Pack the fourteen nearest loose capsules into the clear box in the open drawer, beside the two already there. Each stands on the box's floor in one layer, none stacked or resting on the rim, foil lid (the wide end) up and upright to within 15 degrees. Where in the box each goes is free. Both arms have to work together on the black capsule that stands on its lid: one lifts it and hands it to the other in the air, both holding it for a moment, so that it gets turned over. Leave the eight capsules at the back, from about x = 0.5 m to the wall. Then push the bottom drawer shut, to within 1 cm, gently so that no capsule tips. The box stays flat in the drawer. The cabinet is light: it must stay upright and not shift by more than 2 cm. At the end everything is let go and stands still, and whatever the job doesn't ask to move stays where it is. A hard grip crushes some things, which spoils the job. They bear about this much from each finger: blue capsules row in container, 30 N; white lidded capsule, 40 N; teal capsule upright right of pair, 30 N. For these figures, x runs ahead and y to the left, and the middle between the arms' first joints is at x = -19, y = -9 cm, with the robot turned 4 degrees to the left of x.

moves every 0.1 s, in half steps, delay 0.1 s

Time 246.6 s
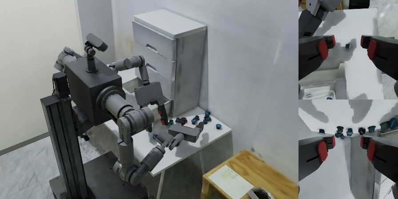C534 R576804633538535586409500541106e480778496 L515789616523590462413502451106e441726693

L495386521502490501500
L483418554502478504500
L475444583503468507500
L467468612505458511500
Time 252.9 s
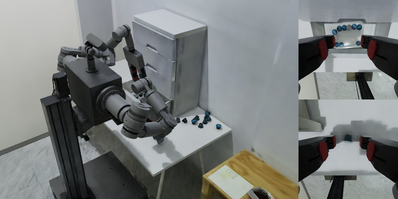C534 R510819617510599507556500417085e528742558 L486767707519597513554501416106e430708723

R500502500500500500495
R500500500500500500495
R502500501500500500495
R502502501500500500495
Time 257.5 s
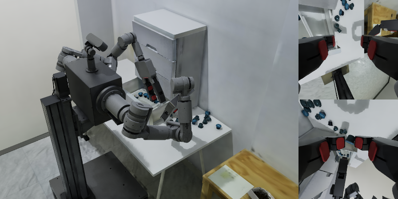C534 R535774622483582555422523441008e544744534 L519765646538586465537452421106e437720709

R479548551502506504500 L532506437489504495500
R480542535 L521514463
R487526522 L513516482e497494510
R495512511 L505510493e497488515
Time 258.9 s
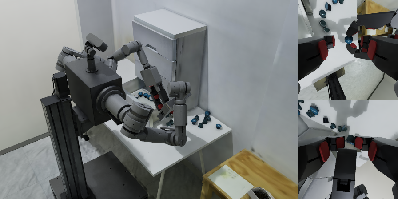C534 R532782630483581556420522444008e539751534 L528775634539583461534447422091e437722706

L523538482500500500493
L516532487500500500493
L510522490500500500493
L506514495500500500493
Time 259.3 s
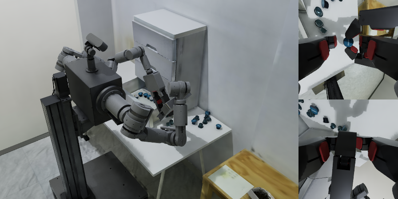C534 R531782631483581557420523444009e539751534 L532782630539583460533447422054e438724705

L500500500500500500493
R497494500 L500500500500500500493
R497494500 L499504502499498502493
L500502500500500500493
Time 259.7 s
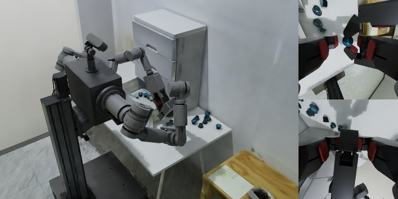C534 R531782631483581557420522444010e539751534 L532782630539583460533447422042e438724704

L500500500500500500493
L500500500500500500493
L500500500500500500493
L501504498500500500491
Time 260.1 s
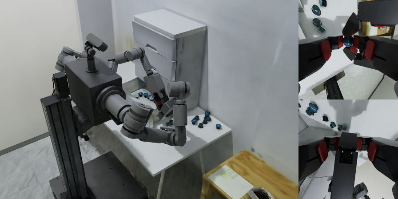C534 R531782631483580557420522444007e539751535 L532782629539583460534447422029e438724704

L502508497500500500491
L505510496500500500492
L505510496500500500495
L504504498500500500495
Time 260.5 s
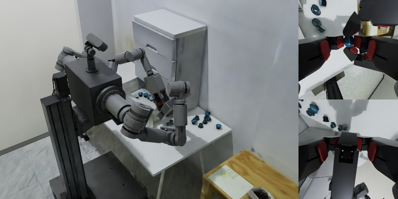C534 R531782631483581557420523444006e539751534 L533783629539583460534446423016e438725704

L501502498500500500495
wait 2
R501498498
L499500502500500500507
R501496498500500500540
R501494496500500500540
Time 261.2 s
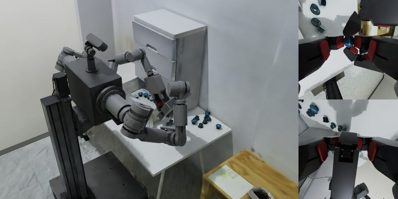C534 R531782631483581557420522444031e539750534 L533784629539583460534447423014e438725703

R502492494500500500540
R502490494500500500540 L500500500500500500507
R503492492500500500540 L497490505
R502492494500500500523 L491482509
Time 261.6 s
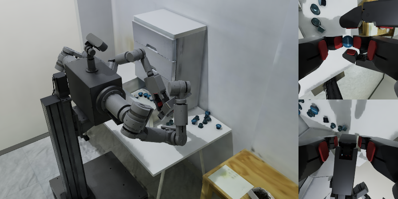C534 R531780630483581556420522444097e540749535 L532784629539583460534447422004e438724704

R509486491497510505510 L481462521
R515480489491520509500 L472442529
R524496505481546516500e498474548 L462444549505500503500
R528516522475566521500e486472564 L454454565508500506500
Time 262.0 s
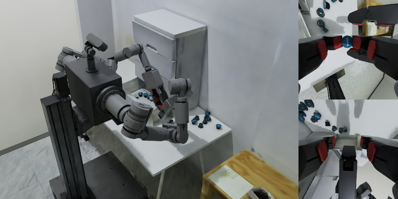C534 R534778628486583554413515454106e540746538 L528776634538584461534448422003e437721708

R531534536473582525500 L447474588513500509500
R534544546473590525500 L443490602518500513500
R531548549475594521500 L441502608520502514500
R533548550478598517500 L440506609521502515500
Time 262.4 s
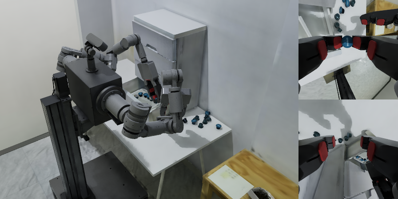C534 R541787636501592539402493521106e534740554 L515771655531591471537460416003e435712715

R531550549484594513500e463464562 L440518609521500515500
R531552546486590510500e465458556 L442528606521500515500e491498513
R525552535491568506500 L444542603520502517500e493516507
R518548527494546501500 L447554599520502517500
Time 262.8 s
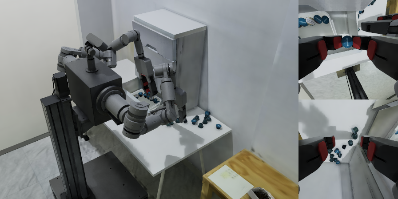C534 R548798645515596524435491575106e527734565 L503777679520597486540479411003e433710720

R508536516497522500500 L447558599520500514500
R503524507500508500500e508494496 L445560601520500514500
R500510503e519492491 L451564590520500514500e489540505
L458566580518500513500e491550496
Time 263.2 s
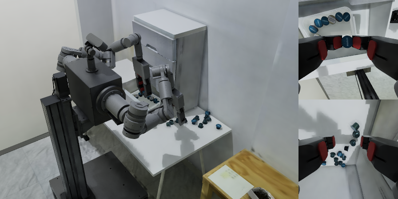C534 R548804647516596521443492582106e525733567 L493787696510599498541494409003e430714722

L471568555510500510500
L484566533505500506500
L495548514
Re513488495 L499532504e495534489
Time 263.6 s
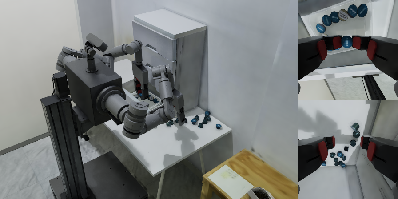C534 R548804647516596521443492582106e526733566 L488802706504600505541503409003e428722722

Re513488495 L502514501e499526487
L497504500
hold
hold
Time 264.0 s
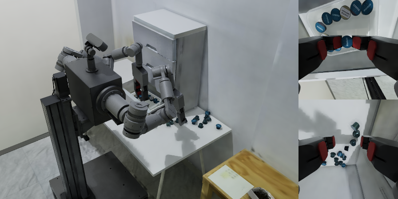C534 R549804647517596521443492582106e528732566 L487803707504600505541503409003e427726721

hold
hold
hold
hold
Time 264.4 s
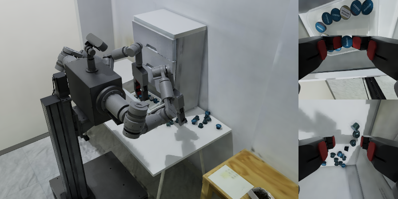C534 R549804647516596521443492582106e528732566 L487803707504600505541503409003e427726721

R500506503 L504504501500496500500
R500510507 L508508503498490499500
R500522514 L515514506500480497500
R499532519 L524522507500472497500
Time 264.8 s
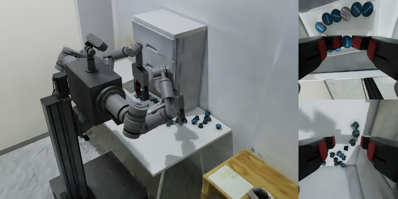C534 R549806649517596521443492582106e527732566 L489805708505600505548503412003e428726720

R497536518 L524528507498472499500
R498538513e500500500 L520530507498476499500
R498536506e503502495 L512530504500486500500
R498530503 L506532502
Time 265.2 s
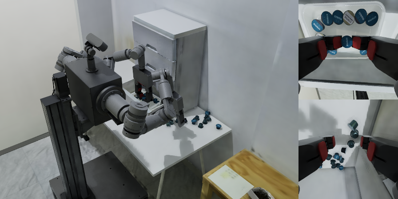C534 R548813653517596522442491581106e526733566 L493810709505600505562501422003e428728719

R501522498 L503530502
R503516495497500500500 L500528503
R508510489497500498500 L502520501
R511506481495500497500 L500516500
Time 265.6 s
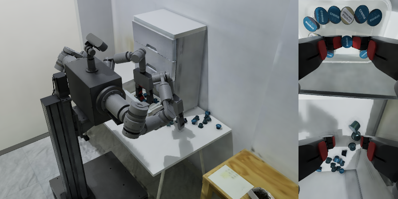C534 R549817651517597520444493582106e526735565 L494816708505600505562501421003e428730718

R515506476495500497500 L500510500
R517504473495500497500 L500508500
R519504469495500497500e518498486 L500504500
R519502469e520498485
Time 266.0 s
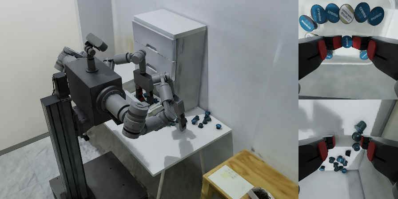C534 R552818646520597517443497582106e528735564 L494817708505600505562501421003e428731718

R519502469496500499500 L500496500
R521500471 L500490500
R519500469 L500486500
R520502468 L499482502
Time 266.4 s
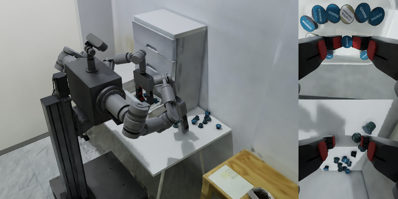C534 R556817640520597516443499582106e531736560 L494816709505600506562502421003e428731718

R520502468 L498486499
R519502469 L498492499
R518502471497500500500
R516500474
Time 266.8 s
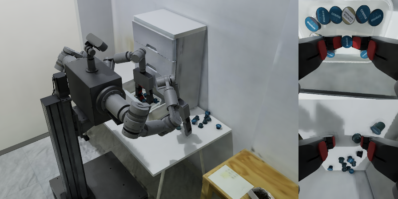C534 R560818634520597515443499582106e534738556 L494815709504600506562502422003e428730718

R512488484
R508480489
R502460497
R499442502500498500500e499478519
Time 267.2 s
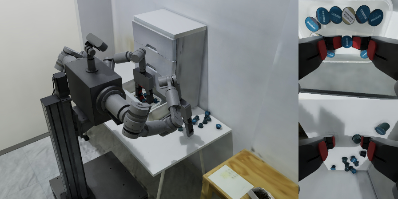C534 R562814631519597514443500582106e536737554 L494815709504600506562502422003e428730718

R497440500506484499500e508496496
R492448501512470501500
R493466495520450499500
R489480495527436497500
